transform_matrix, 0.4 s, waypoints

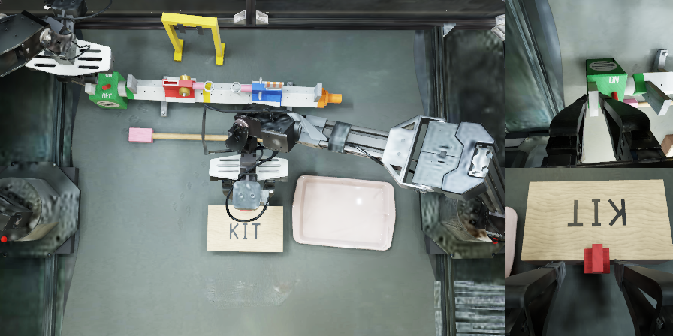R 19 0 48, -63 -1 -77, 2 100 -2, 46. L 262 328 96, 0 0 -100, -3 -100 0, 12. Camera -1 4 897, 10 -1 -99, 0 -100 1
right matrix: -0.775 0.018 -0.632 0.019 0.028 1.000 -0.006 0.000 0.632 -0.023 -0.775 0.048; gripper: 0.046
left matrix: 0.999 -0.032 0.001 0.262 -0.032 -0.999 0.003 0.328 0.001 -0.003 -1.000 0.096; gripper: 0.012

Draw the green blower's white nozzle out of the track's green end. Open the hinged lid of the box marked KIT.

right matrix: -0.781 0.017 -0.625 0.019 0.027 1.000 -0.005 0.000 0.624 -0.021 -0.781 0.047; gripper: 0.002
left matrix: 1.000 -0.031 0.002 0.262 -0.031 -1.000 0.003 0.328 0.002 -0.003 -1.000 0.096; gripper: 0.000
